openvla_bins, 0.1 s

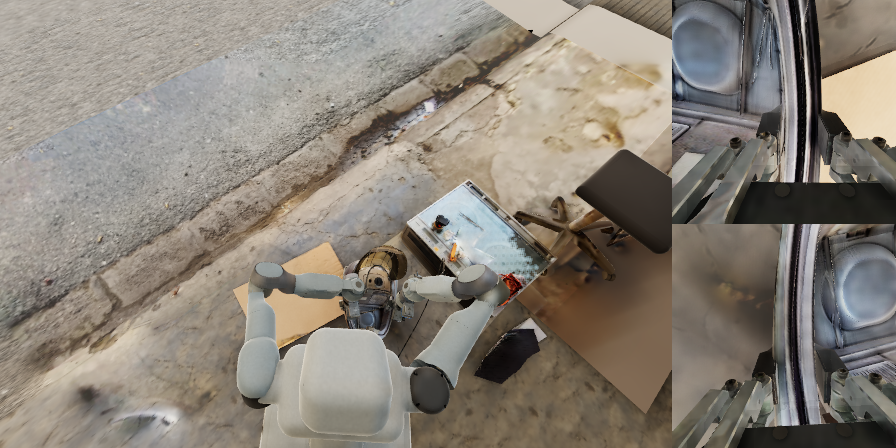R 259 437 1419, -24 55 80, -95 -29 -8, 27. L 56 418 1398, -4 53 85, -99 9 -11, 25. Camera 1568, 0 -44 -90

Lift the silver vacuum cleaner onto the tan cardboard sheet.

119 126 129 128 127 127 0 119 126 129 128 127 128 0
